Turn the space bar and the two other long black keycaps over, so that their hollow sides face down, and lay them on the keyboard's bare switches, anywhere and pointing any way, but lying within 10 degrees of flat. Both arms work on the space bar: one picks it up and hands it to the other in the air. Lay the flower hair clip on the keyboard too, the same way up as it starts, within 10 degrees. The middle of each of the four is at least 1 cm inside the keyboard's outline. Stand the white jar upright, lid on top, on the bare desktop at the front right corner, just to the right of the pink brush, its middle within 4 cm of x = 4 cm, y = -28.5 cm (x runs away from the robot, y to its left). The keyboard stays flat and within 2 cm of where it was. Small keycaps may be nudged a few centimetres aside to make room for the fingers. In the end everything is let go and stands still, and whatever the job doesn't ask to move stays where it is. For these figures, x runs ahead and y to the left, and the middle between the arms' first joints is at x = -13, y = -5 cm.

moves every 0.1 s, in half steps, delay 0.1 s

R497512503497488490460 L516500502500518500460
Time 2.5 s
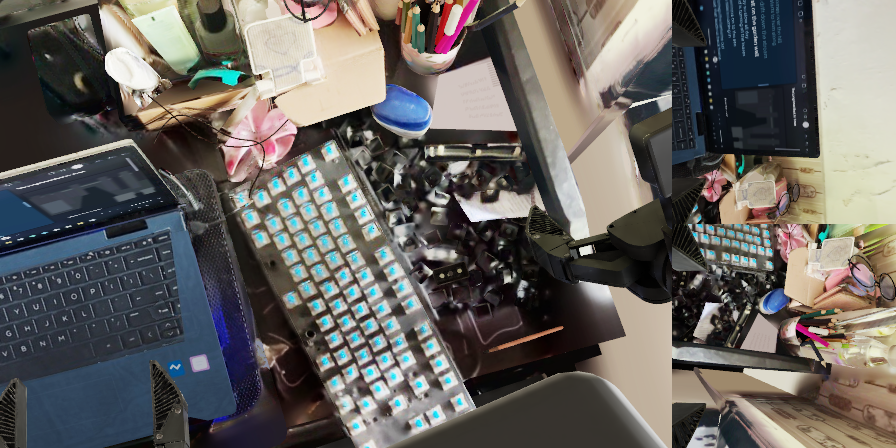C580 R551713297475580554590500543108e631682231 L445714262487528595599501513109e471661126

R492522506494474481460 L534500501497536501460
R492530512493462472460e538414628 L542500500497548503460e389486497
R491534514492456468460e528392645 L549500500497556503460e377490508
R495538515493456466460 L553500500497560503466
R492536516493456466468 L548498502499558504476
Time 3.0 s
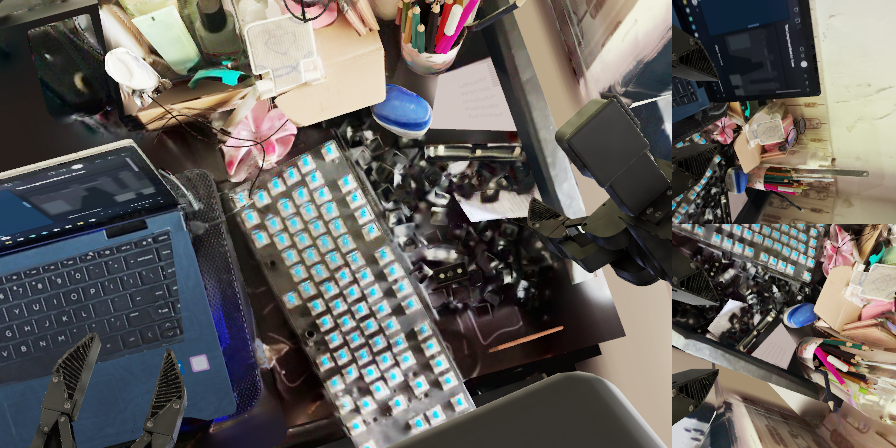C580 R549721298478589540573487568053e635668255 L457714262525529592596500473054e451660127

R487532519492454468482e438502605 L549500505498558506489
R480530521493454470494e428506598 L547500504498558506500
R482532521494456468500 L549498505499558504500
R481534519492454468500 L549498505499558504500
R483536517494454468500 L551498505499560502500
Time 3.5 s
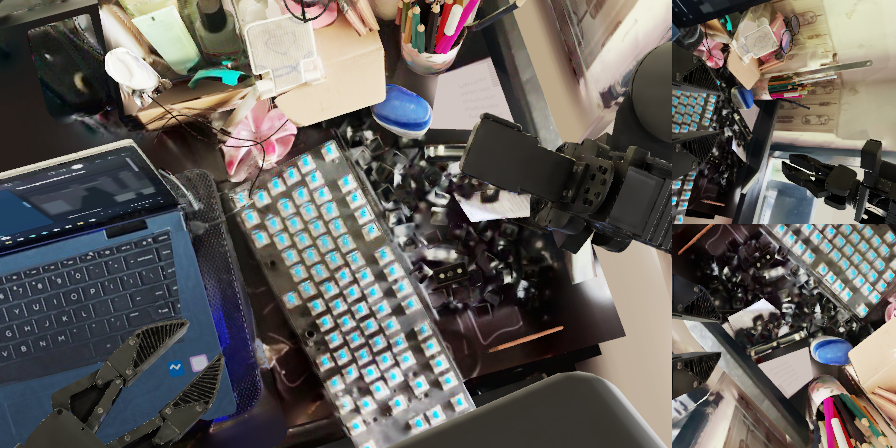C580 R546731300493596526533478592029e619667280 L472714262569532565569501427037e425664140

R487536519497456467500 L549498505499560502500
R493544513507458467500 L540500506499548504500
R500546519522458467500e420472553 L534498506499540502500
R504560499528462469500 L518500504499522502500
R506562496535464472500 L502500507
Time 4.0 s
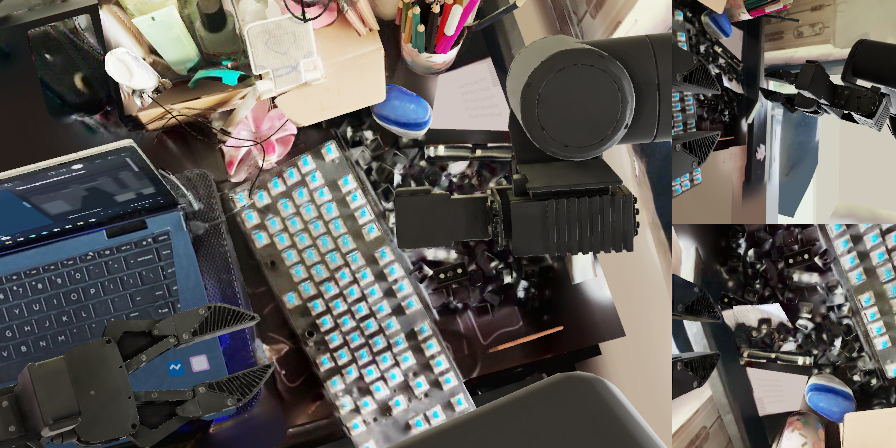C580 R544743303511594534490467594029e599660296 L483713262590534529531500405037e405667163

R510558489529470476500
R511544493524476481500
R506520500514486490500
R504504501504494495500
hold
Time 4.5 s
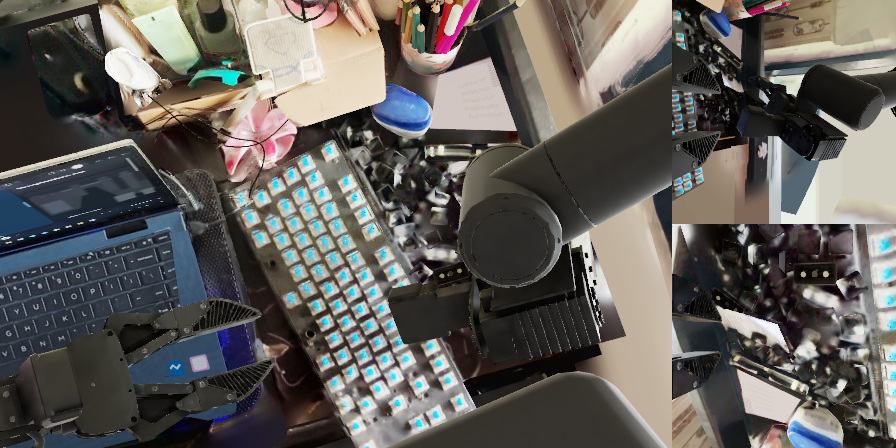C580 R546754302515583554466453581029e583659301 L483713262590534528530500405037e405667164

hold
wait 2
R502516505
R507530509
R509532505
R506528502e485490505
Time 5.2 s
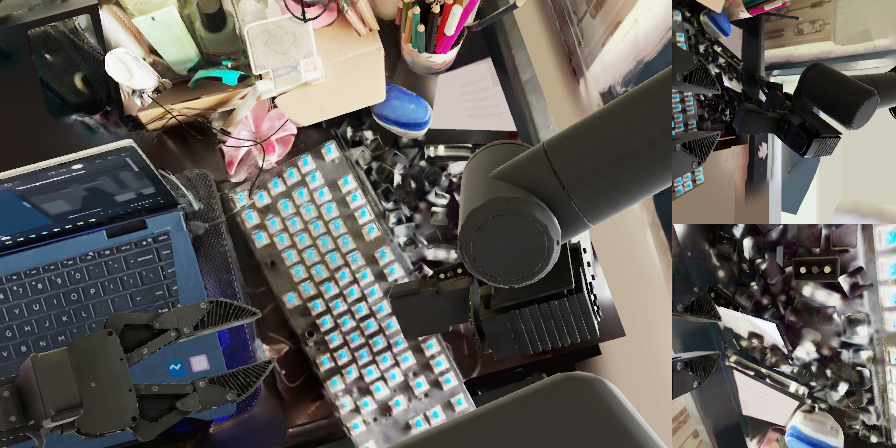C580 R546757304515582555466452581029e582660301 L483713262590534528530500405037e405667165

R504522499e475478510
R502510505
R501506503
R501506498
R505506487e481484506
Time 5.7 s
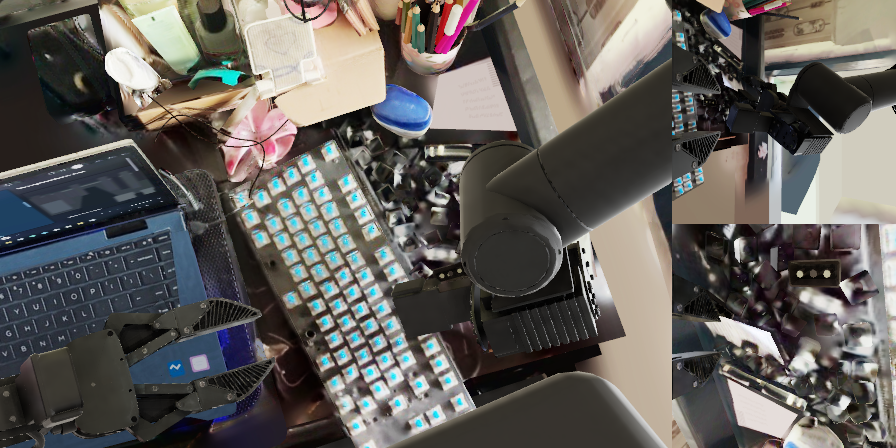C580 R547761304516582555466453581029e580658302 L483713262590534528530500405037e405667165

R509506474e477484507
R511506463
R514508454
R511508468
R509508480e490494503
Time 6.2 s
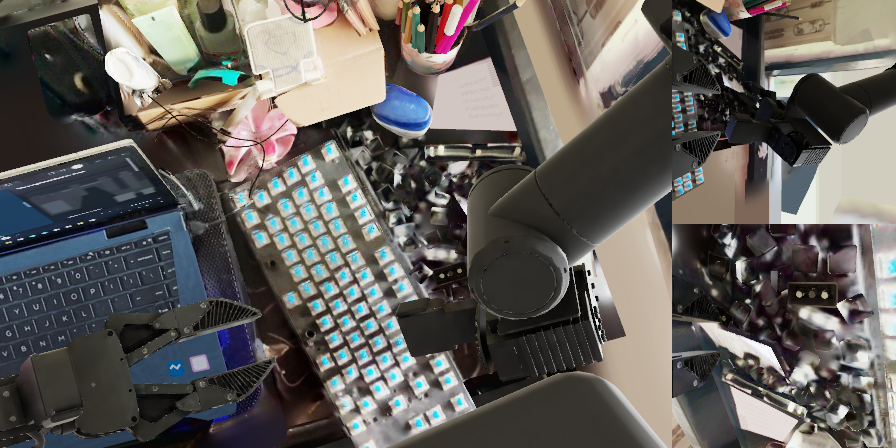C580 R548761300515581556466451580028e577656303 L483713262590534528530500405037e405667165

R505494485e483476507
R502482488
R501484492480502504500
R500494489463504510500
R500492489450506514500e592440498
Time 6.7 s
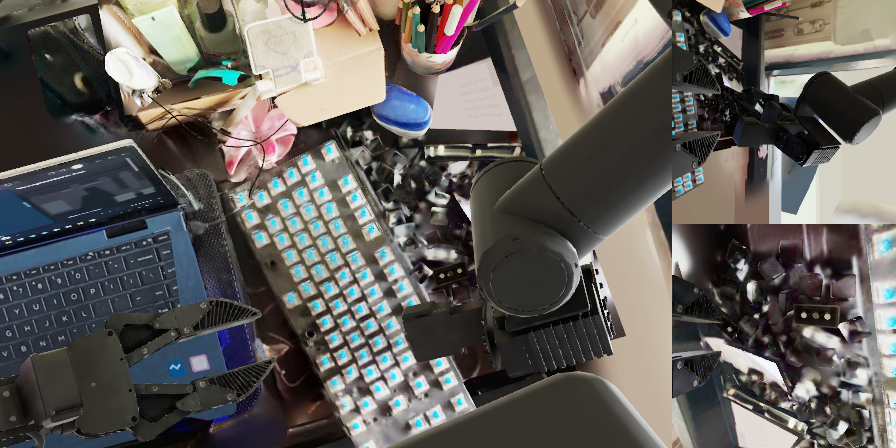C580 R549760296515588545467462586028e579651304 L483713262590534528530500405037e405667165

R501492485442506516500e602432487
R501490492446506515500e593440482
R503490491449504514500e584448478
R502490494467502510500e554466485
R504490501488502504500e526484492
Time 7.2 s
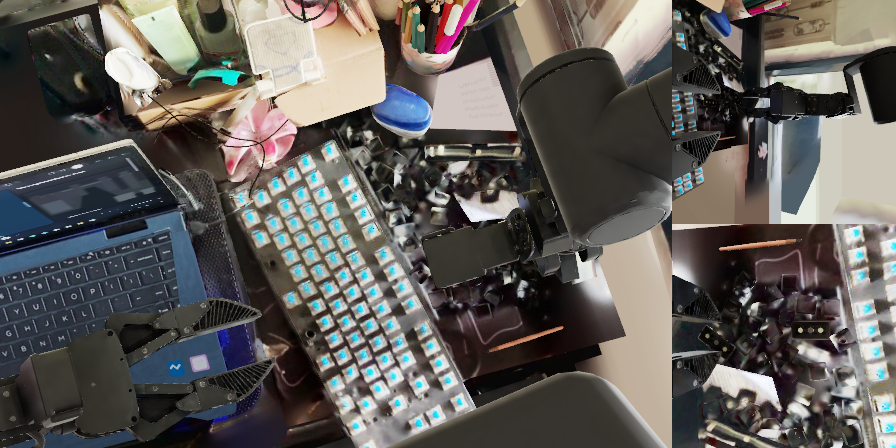C580 R549760292506600504473497596028e597639302 L483713262590534528530500405037e405667165

R502496501
hold
hold
hold
R503520499500496500517
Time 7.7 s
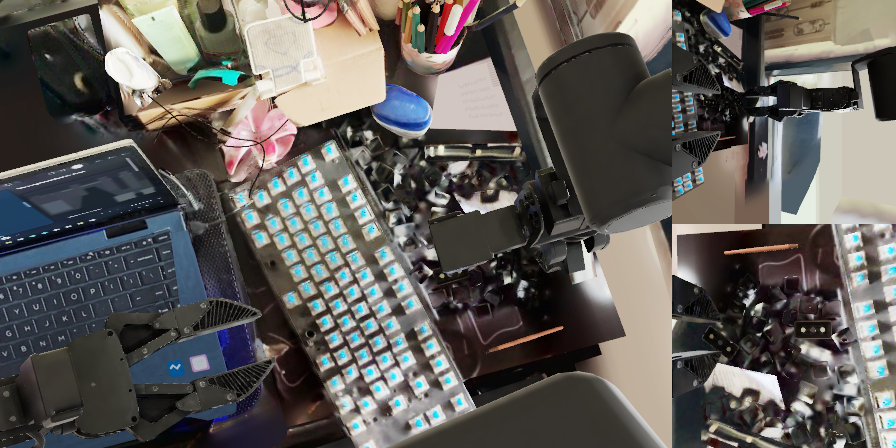C580 R550759292505600502474500597028e599638301 L483713262590534528530500405037e405667165

R506538502500492500517
R508538496499494497513
R506530496499498497505
R501516498
R503506499
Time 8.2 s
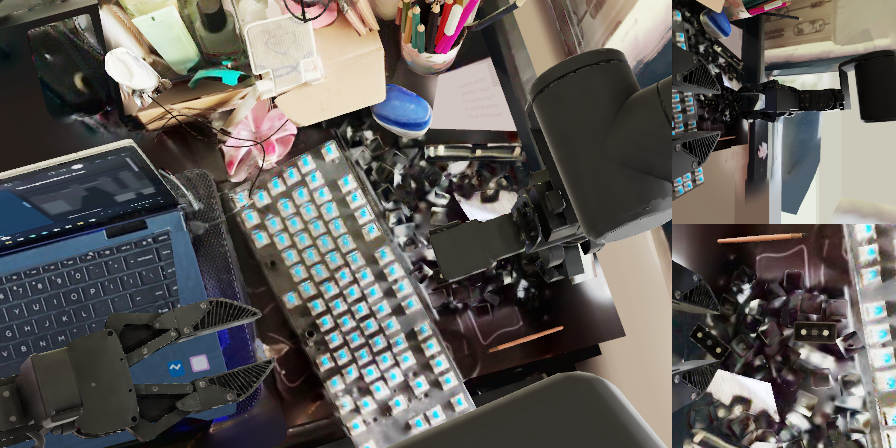C580 R550766293505600502470500595045e598641301 L483713262590534528530500405037e405667165

hold
hold
hold
R500502500500500500460
R501502498500500500460
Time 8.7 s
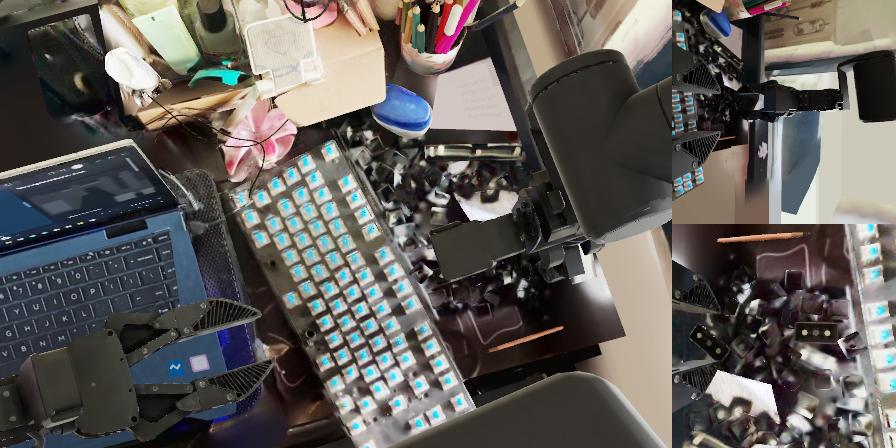C580 R550766293505600502470500595040e598641301 L483713262590534528530500405037e405667165

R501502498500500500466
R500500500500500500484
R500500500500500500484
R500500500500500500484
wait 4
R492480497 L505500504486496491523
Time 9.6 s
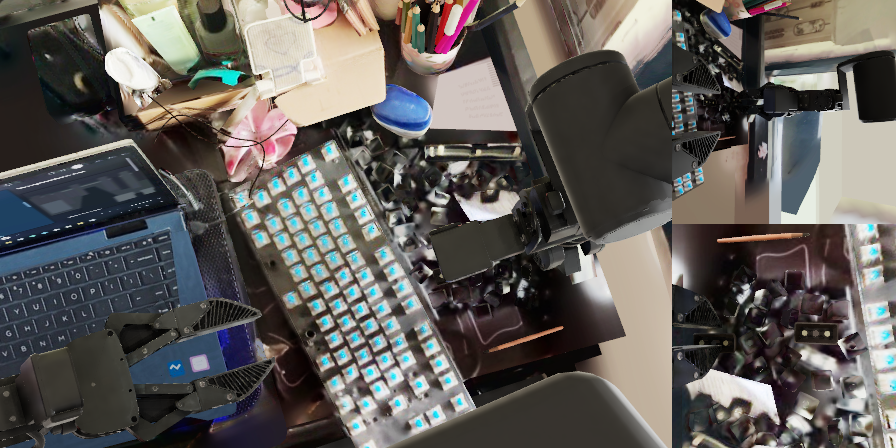C580 R550766293505600502470500595017e598641301 L483713262590534528530500405037e404668165

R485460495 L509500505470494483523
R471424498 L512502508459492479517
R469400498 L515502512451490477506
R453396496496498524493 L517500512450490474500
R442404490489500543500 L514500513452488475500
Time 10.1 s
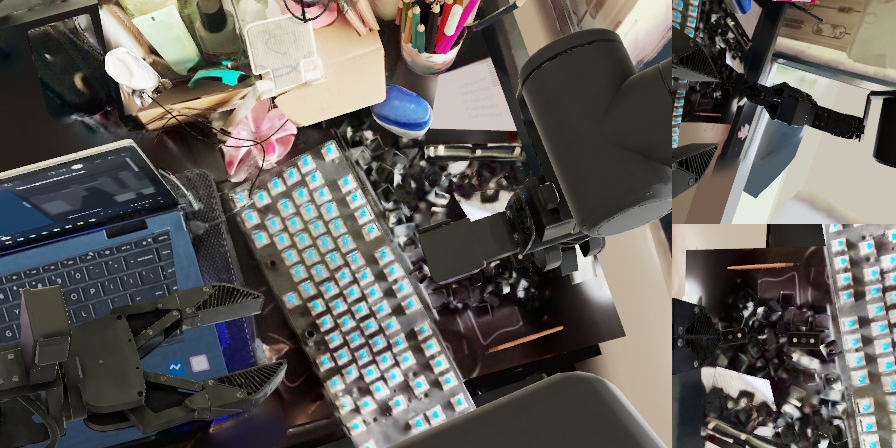C580 R546751290503600500470501595000e601635299 L486714264593527524533462414059e404671169

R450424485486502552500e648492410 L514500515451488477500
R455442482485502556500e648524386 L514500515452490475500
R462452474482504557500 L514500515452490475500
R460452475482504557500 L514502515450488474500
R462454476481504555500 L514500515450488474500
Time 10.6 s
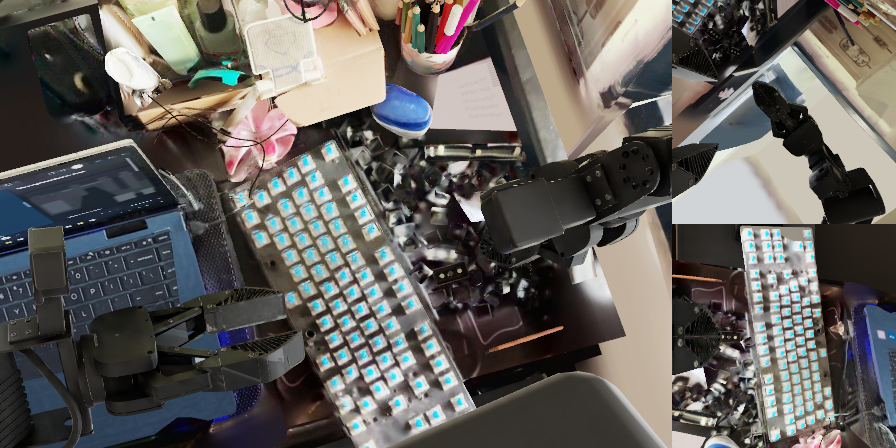C580 R531733285455588486469499595000e631635277 L490714266596516523526420445059e407680176

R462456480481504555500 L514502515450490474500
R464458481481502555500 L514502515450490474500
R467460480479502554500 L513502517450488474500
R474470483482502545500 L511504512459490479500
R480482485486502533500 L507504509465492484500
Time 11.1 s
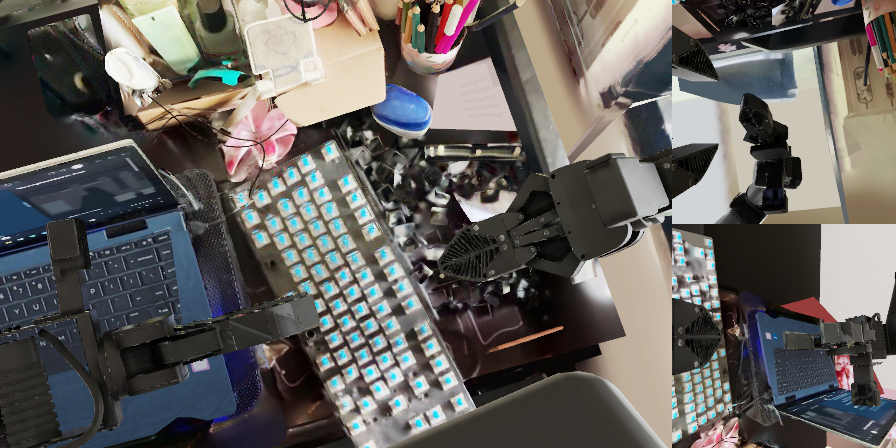C580 R520719279418551474470499595000e640641264 L494714270596505528508401489059e412687181

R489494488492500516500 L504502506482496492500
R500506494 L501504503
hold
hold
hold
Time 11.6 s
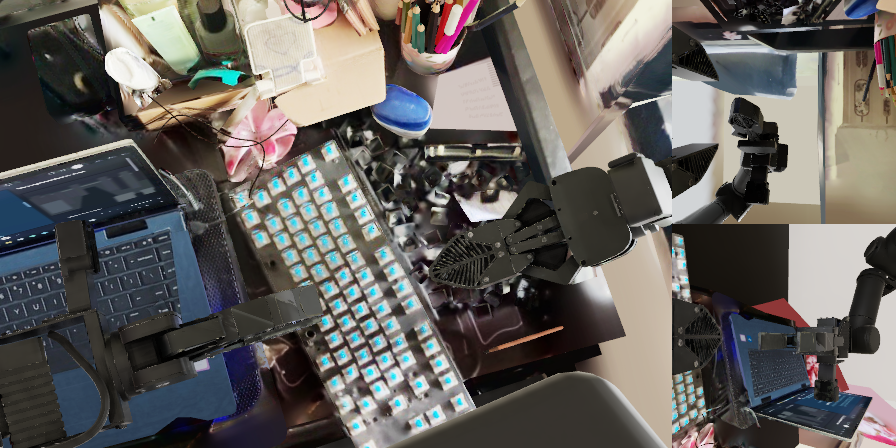C580 R518717278413540472470500595000e638641267 L495714270595503530503400501059e413689182

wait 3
R513514505506500483527
R526528511512498466527
R531524519520498456521
R536528523522496448507
R537526521523496447500
R539530522524494445500
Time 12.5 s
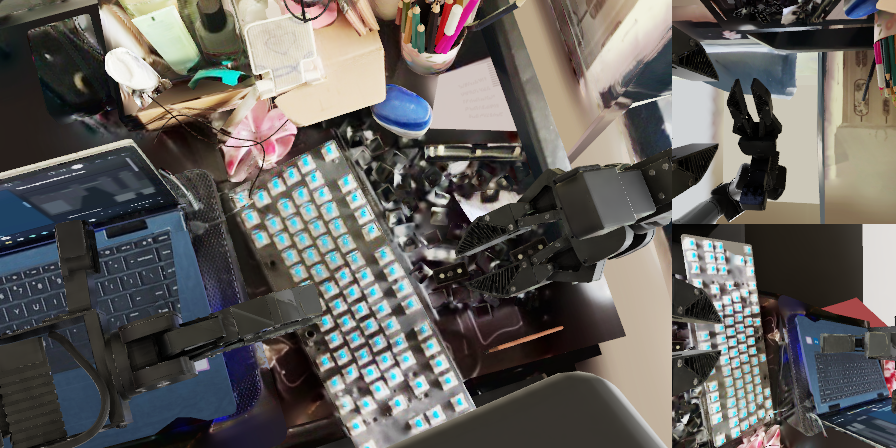C580 R528728281436574479469501595026e638639266 L495714271595503530503400501059e413689182

R538530518523492447500
R538532518524492445500
R539534516522492444500
R538536518522490444500e363504613
R542566519516492453500e382542582
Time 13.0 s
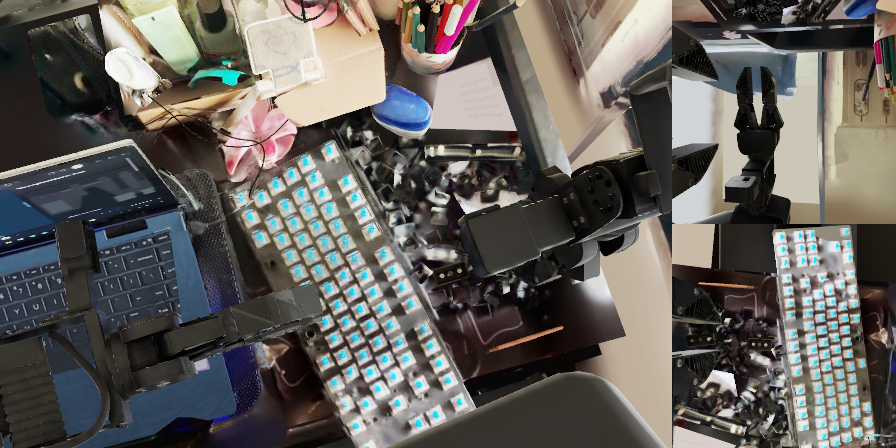C580 R541738286484598495467499594026e620632289 L495714271595503530503400501059e413689182

R537592511511494463500
R540594506503498478500
R528584499
R522548497
R513516494
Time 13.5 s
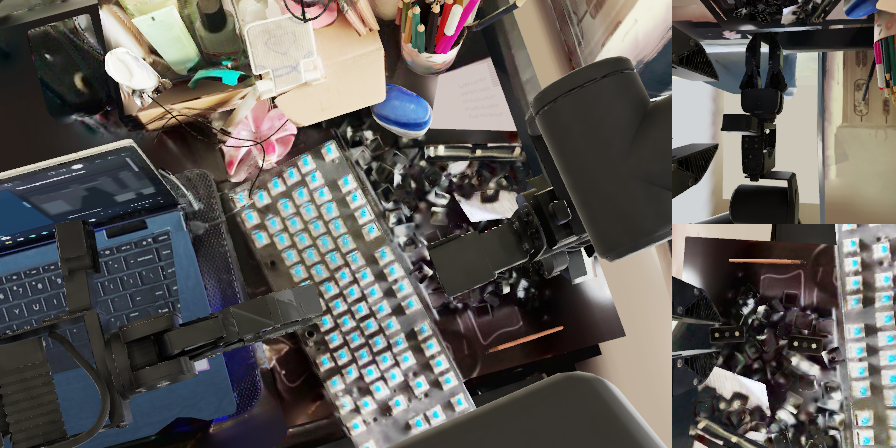C580 R549758290505600502463500593026e602642299 L495714271595503530503400501059e413689182

hold
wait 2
R504520499
R509540499502496501500
R510538495
R506528494
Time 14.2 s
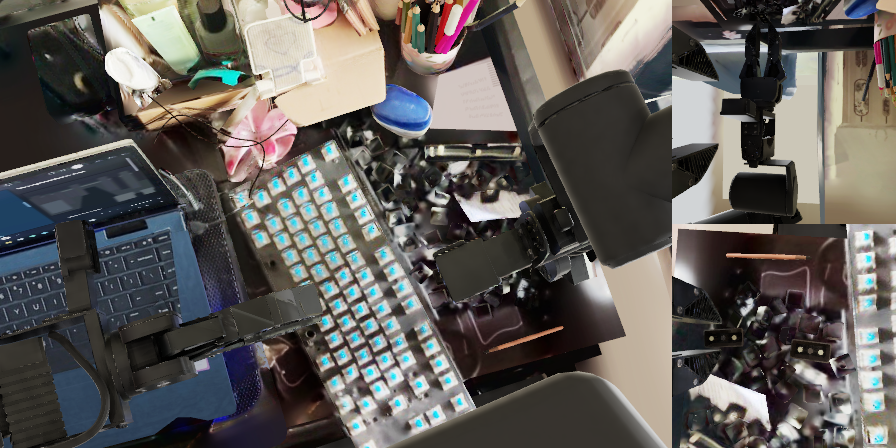C580 R550763290505600503462499593026e602644299 L495714271595503530503400501059e413689182

R501514498
R501506498
hold
hold
hold
R500500500500500500474 L500500500500500500477
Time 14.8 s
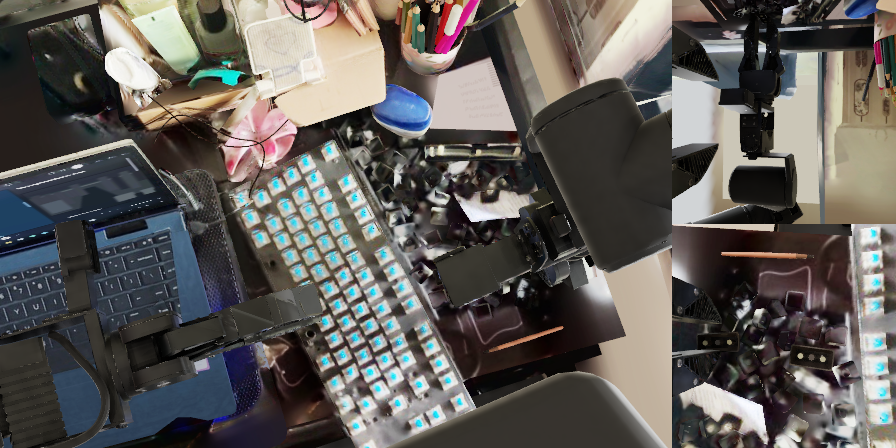C580 R551766289505600502462500592026e601646299 L495714271595503530503400501059e413689182

R500500500500500500474 L500500500500500500477
R500500500500500500484 L500500500500500500483
R500500500500500500484 L500500500500500500494
R500500500500500500484
hold
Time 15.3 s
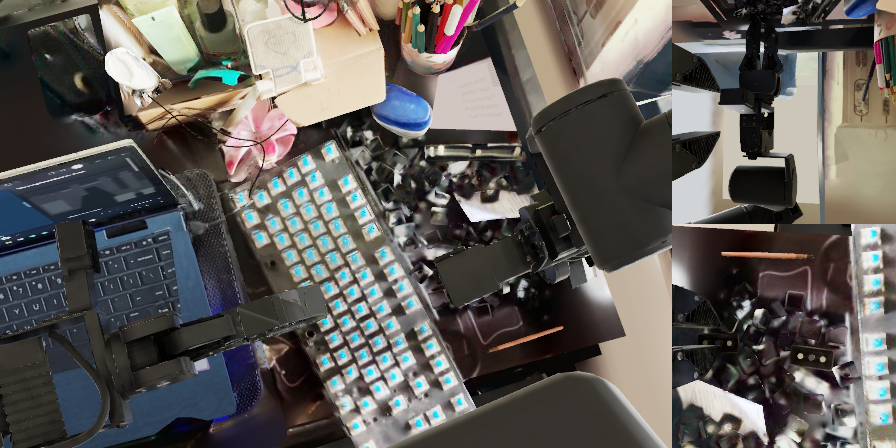C580 R551766289505600502462500592017e601646299 L495714270595503530503400501037e413689182

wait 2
R496476499 L500500500516500503500
R491452497 L500500500533500509500
R475416498501500504490 L499496502546500514500
R467394497 L500494500552502516500
R450400497493500525490 L503494499554502515500
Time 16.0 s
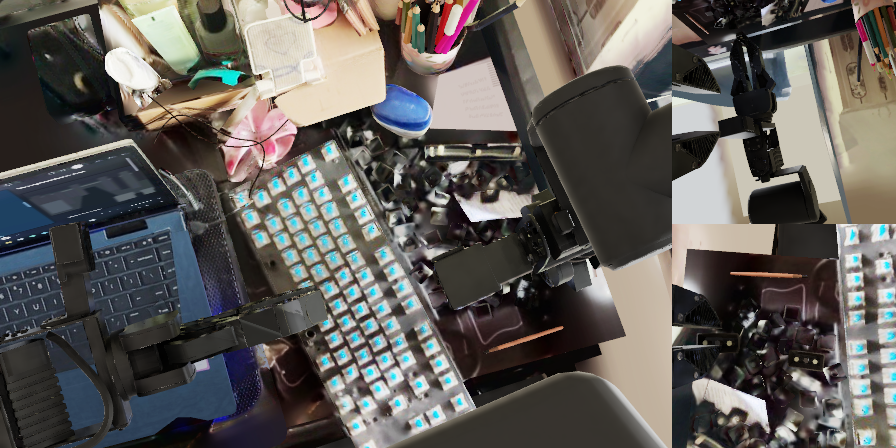C580 R549755287506600500463502593017e605641298 L495715270595503530511404475037e415689179

R439416493488502547490 L503494499556500515500
R455436489484506552490 L503496497554500517500
R460452486482506553490 L502496494554502517500
R463460485479506554490 L502498494554502517500
R462462482479508554490 L504500495554502515500
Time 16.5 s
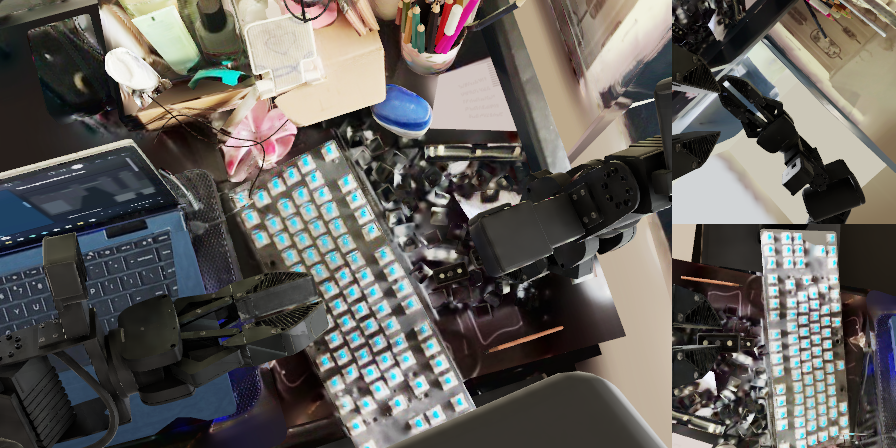C580 R534737284464592487463499593017e628635281 L494715271595504530524432431037e417689172

R464464487480508552490 L504498495554502515500
R465466484480506552490 L503500497552502516500
R465468486480508552490 L501500498552502516500
R465470484478506552490 L501500498552500514500
R473480486481504542490 L501502498545500511500
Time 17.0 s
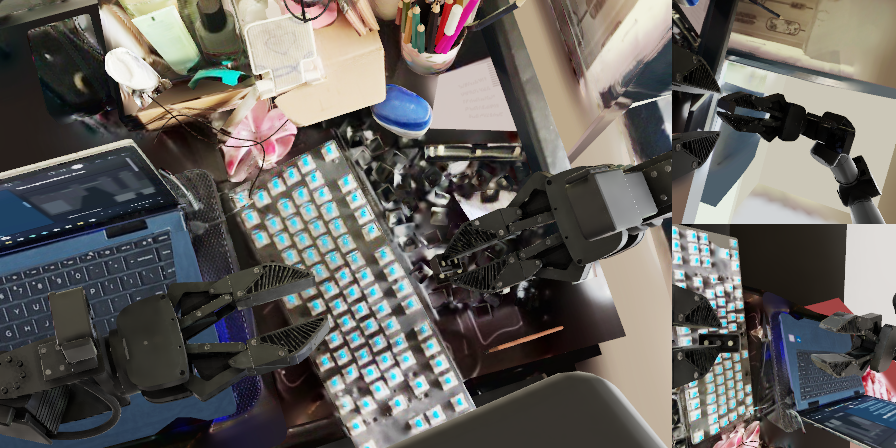C580 R522725280422558476468498595017e639641265 L495714270595503530530479407037e422691169

R479488486484502533490 L501502498535500510500
R491496490490502516490 L500502500518500504500
R502508494e500508500
hold
hold
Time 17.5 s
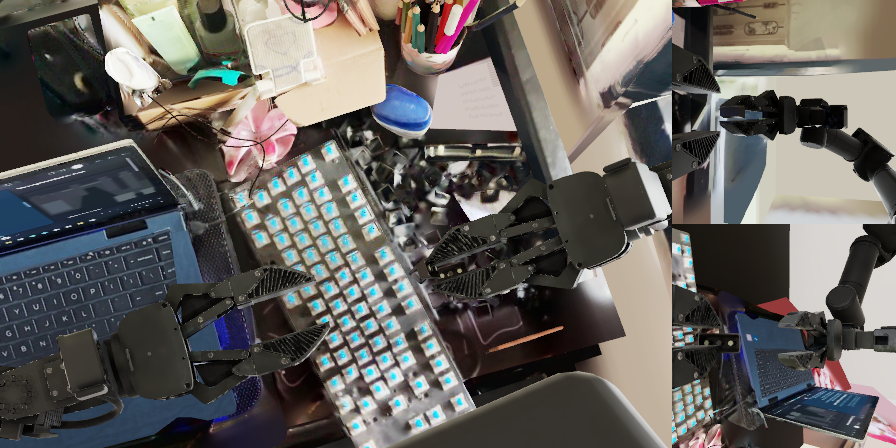C580 R518722278412540473470500596017e636643270 L495715270595503530530499405037e426694168

hold
hold
hold
R481498493495500515490 L517498506
R464496487491500533490 L537500511
R455510478486498540490 L542500513
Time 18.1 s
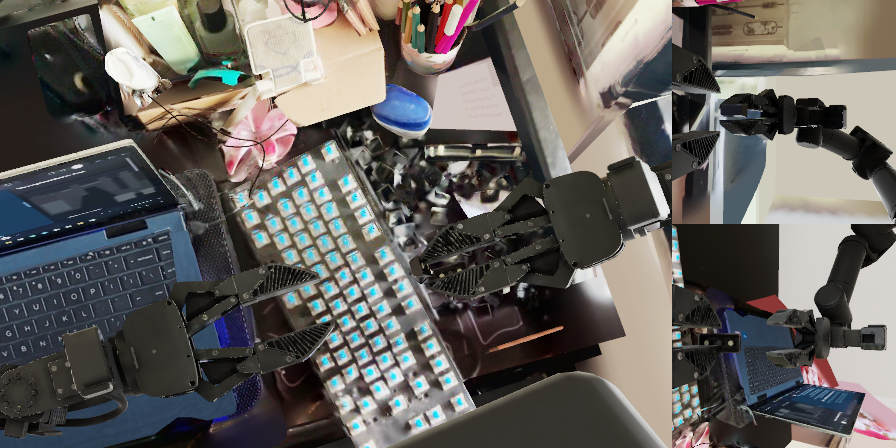C580 R515720278409531473471499596017e633646273 L497715271595502530530500405037e427695169

R452514475482498545490 L540498512
R454514475485498531490 L532498511
R457518477491498514490 L527498507
R475506491498500506490 L513500505
R492502497e499510496 L506498502
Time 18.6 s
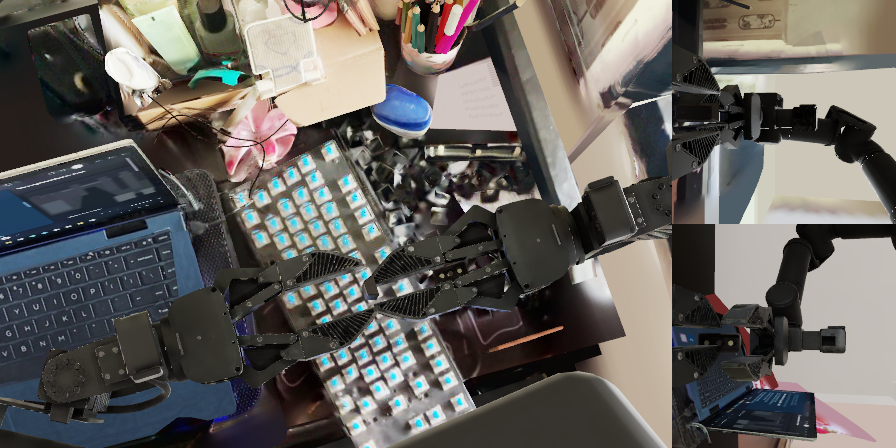C580 R504721273405503470470500595017e616662285 L505715273595502530530500405037e430698171

hold
hold
hold
hold
L500500500500500500463
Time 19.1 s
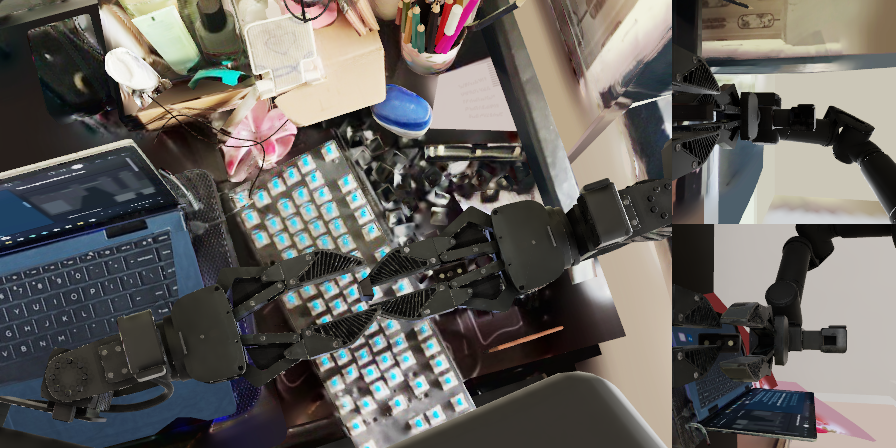C580 R503721273405503470470500596017e616663285 L506715273595502530530500405037e430698171

L500500500500500500463
L500500500500500500475
L500500500500500500484
L500500500500500500484
L500500500500500500484
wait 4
R500500500500500500540
R500500500500500500540
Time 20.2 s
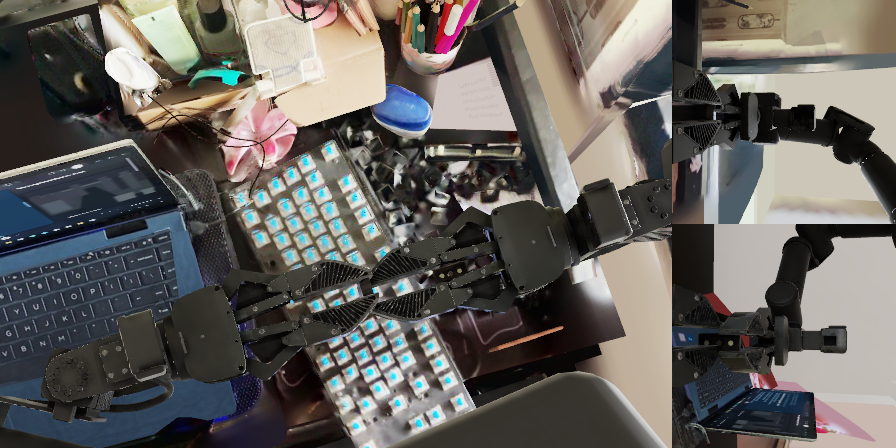C580 R503721273405503470470500596019e616663285 L506715273595502530530500405017e430698171

R500500500500500500535
R500500500500500500516
R500500500500500500505
hold
hold
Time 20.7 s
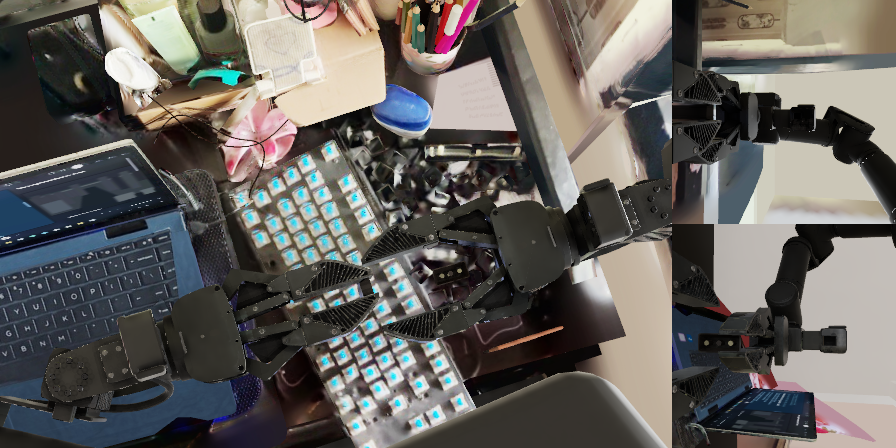C580 R503721273405503470470500596056e617662284 L506715273595502530530500405017e430698171

hold
R532500511
R562500522
R556520539497518478500 L499506497489490507490
R538532543495532460500 L498514495476480513490
R518520538496534458500 L495518485467474516490
R504518537497534459500 L495518483462470518490
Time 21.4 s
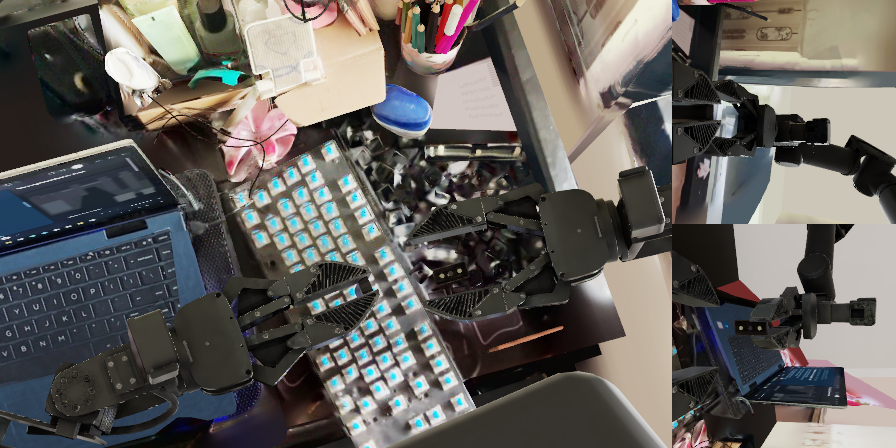C580 R514727280404521484485507599056e627654278 L505717274591512539541491409017e429695167

R496516535497534459500 L498516480460468518490
R496516535496534458500 L498514480460468518490
R497516533495532460500 L498516482460468518490
R494514534497530461500 L496512486462468518490
R493518532497530459500 L498510487462468518490
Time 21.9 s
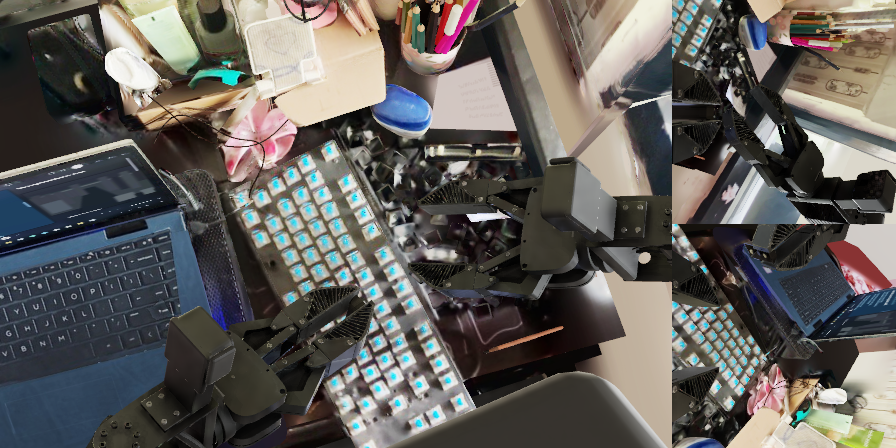C580 R516736290420559512522511597056e634645273 L503724270571546554569470435017e431691159

R489518530499530460500e448510563 L498506493464468517490
R493526551499528461500e435516571 L497504497464468517490
R498534567495528465500 L496504501464466517490
R506538597497524478500 L481522493453460526490e452524614
R508536611501514492500 L478522484443454529490e427514623
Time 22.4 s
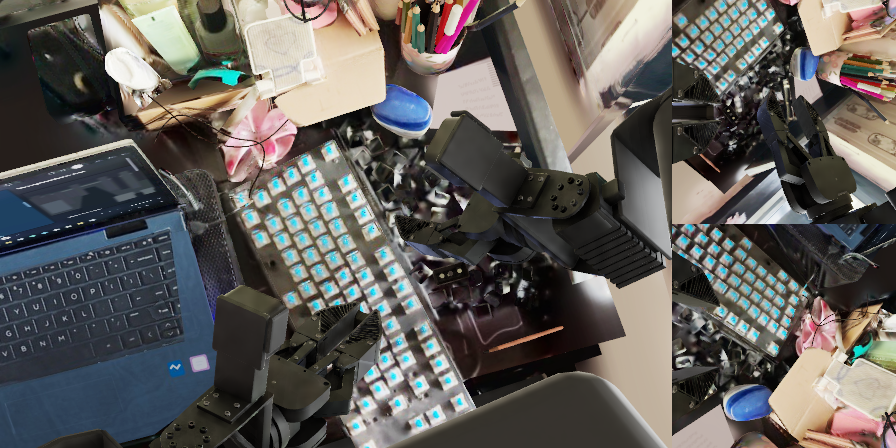C580 R517745303452583527551502586056e621646287 L505728268551568553586465462017e447704171

R518534601502512494500 L470530470429448534490e347476660
R514526581501508496500 L461546455412442539490e268410734
R508514545e496510501 L445574432397440547490e251342805
R504502520e501510496 L417612410384436559490e293292839
L379650403378430572490e357268831
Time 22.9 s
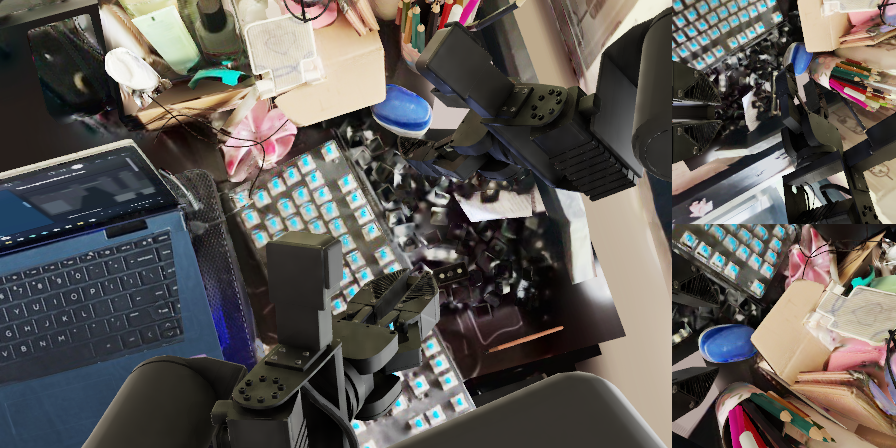C580 R520751321457585530557500582056e616647291 L517717274546574550589456484017e428700198

L343674409375422584490e419272798
L319712428391426587490e460318723
L319730454415434585490e491374654
L352694482452456564490e507426589
L425622501489486530490
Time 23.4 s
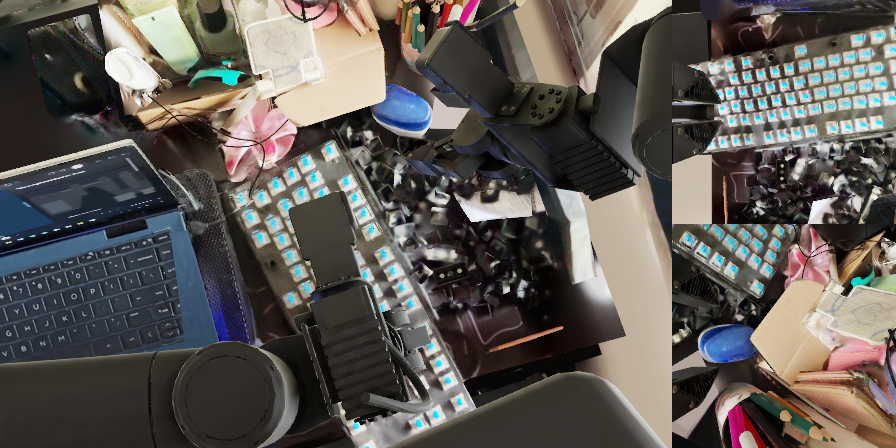C580 R520751321457585530557500582056e616648290 L505748261508600503594492534017e417677238

L485550501500498506490
L497516497
L498502499
hold
R490518505 L497516501
R481536512 L497530501
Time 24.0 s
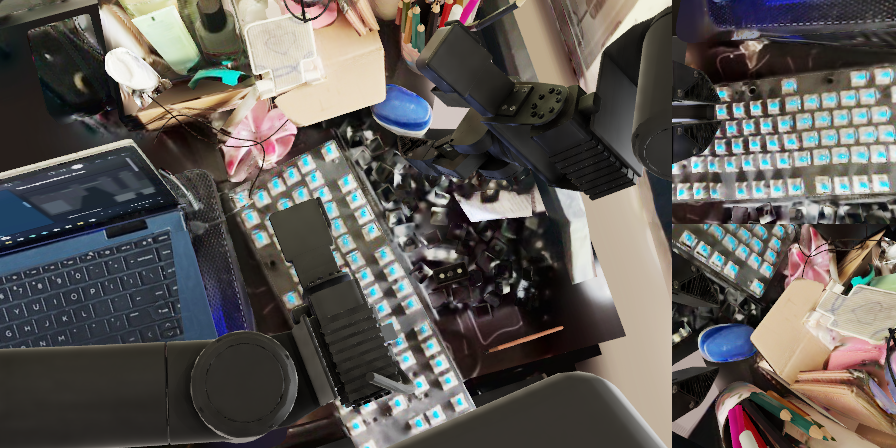C580 R519751322457585531557500582056e615649291 L499759261500600501593500537017e419675241

R477544511 L496532499
R479546512 L499524497e507488517
R483536507 L501512498e507480523
R488526504 L495502502
R493514502
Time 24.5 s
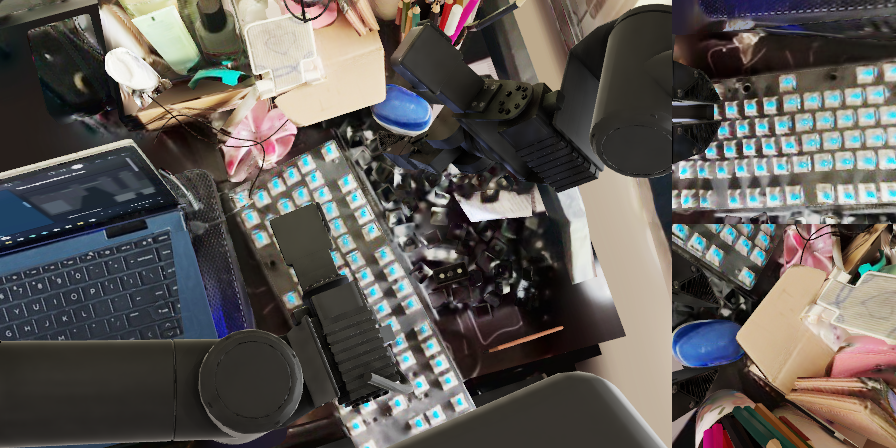C580 R515760325457585531558500582056e609653294 L499764261500600500593500537017e420674243

R496506499
hold
hold
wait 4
R500500500500498500460 L500502500500500500518
R502500501500500500460 L500500500500500500518
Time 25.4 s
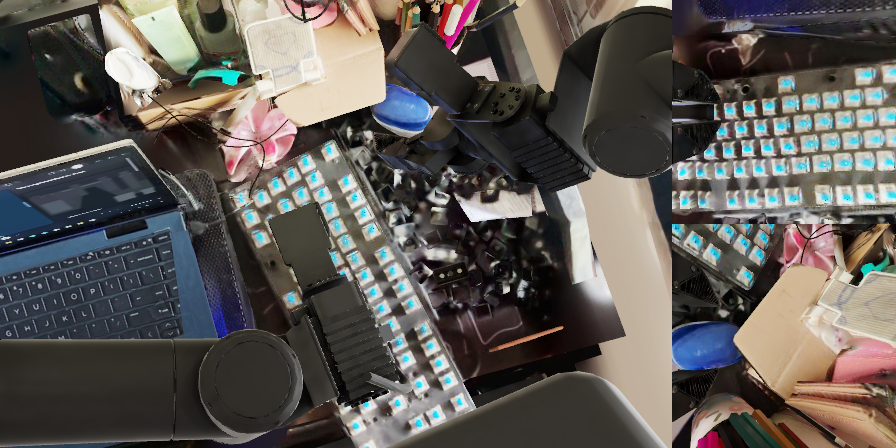C580 R514762325457585530557500582052e607654294 L499764261500600500593500537018e420674244

R502500501500500500460 L500500500500500500515
R500500500500500500460 L499500502500500500506
R500500500500500500460
R502500501500500500460
hold
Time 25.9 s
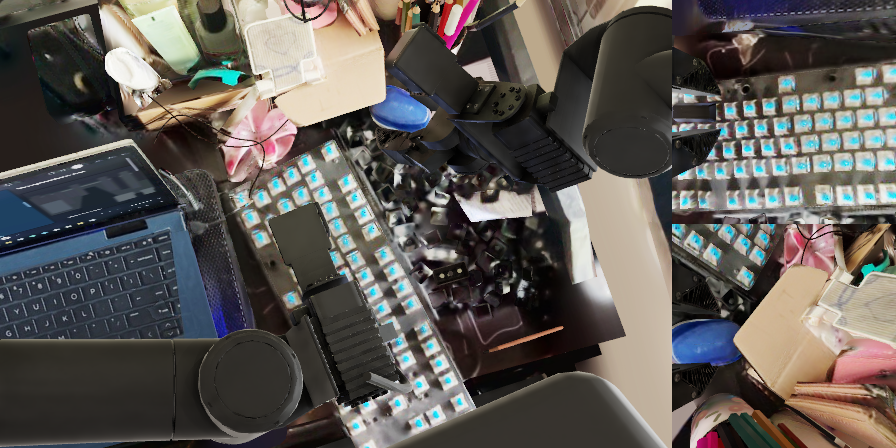C580 R514762325457585530557500582043e608654294 L499764261500600500593500537033e419673244

hold
R508498496 L500470500
R513498492 L498438499
R517496489 L497406503
R514494490 L491388501e472438514
R512482491 L480394502510500478500e428424464
R509470493 L467404503518502462500
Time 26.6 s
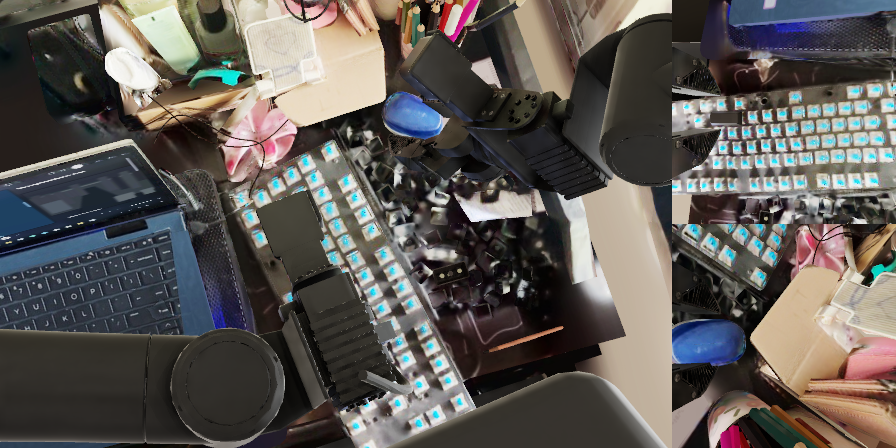C580 R517761323457585530557500582043e611653293 L498745260503600500593497537033e413665241

R503448478 L455434497516500455500
R500432464 L460456499520502450500
R509432431 L455470495520500450500
R526440407 L453472494518500449500
R555466396499500502490e577498432 L451476495515500450500
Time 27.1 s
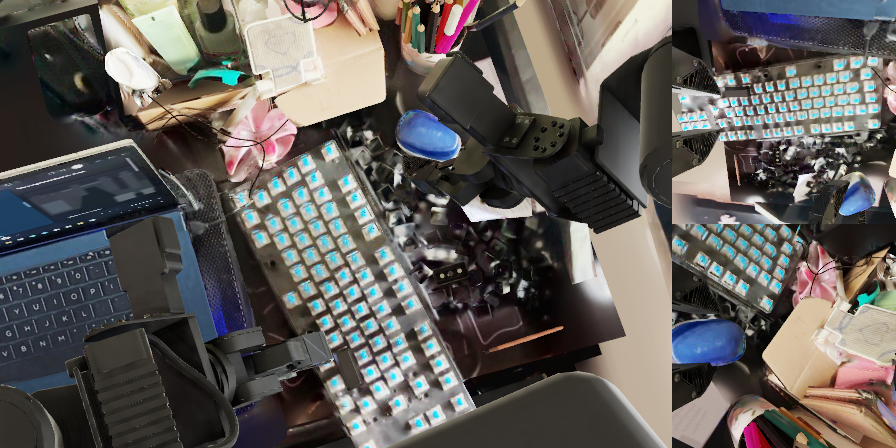C580 R521748312457585531557499582043e620648287 L490729259549586516581449529033e392649206

R576484404499502502490e584496411 L450478497516498453500
R591498405496506501490 L450480497516498453500
R592500405 L453480494515500450500
R594502406498504499490 L452482492515500452500
R595502404498506499490 L452484492515500452500
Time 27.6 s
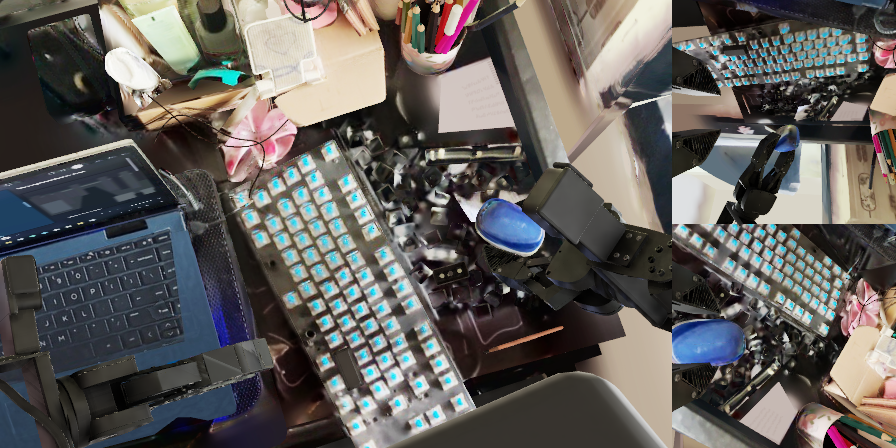C580 R541745289457584532558499581043e638643265 L480720259583548527546413515033e391644184

R592506405496506501490 L456482491515500450500
R593514410494506498490 L459484490515502450500
R568538443494504498490e507466468 L467490493512502460500
R543558473e496504524 L474496495509502469500
R522540491 L486500497503500484500
